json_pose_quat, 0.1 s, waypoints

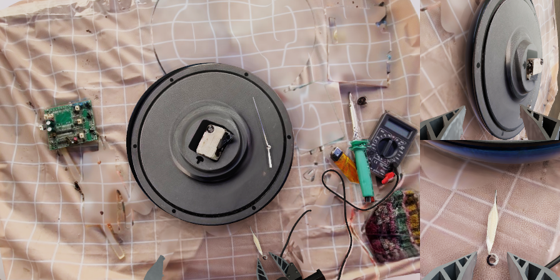R 165 -101 13, 57 29 -77, 47 -88 1, 22. L 171 81 109, 79 -27 -55, 52 -19 83, 42. Camera 302 -5 741, 13 1 -99, 0 -100 -1
{"right": {"position": [0.165, -0.101, 0.013], "rotation": [0.077, -0.911, -0.230, -0.333], "gripper": 0.022}, "left": {"position": [0.171, 0.081, 0.109], "rotation": [0.383, 0.719, 0.510, 0.277], "gripper": 0.042}}

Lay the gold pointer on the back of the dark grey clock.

{"right": {"rotation": [0.077, -0.912, -0.229, -0.332], "gripper": 0.002}, "left": {"position": [0.172, 0.081, 0.108], "gripper": 0.043}}
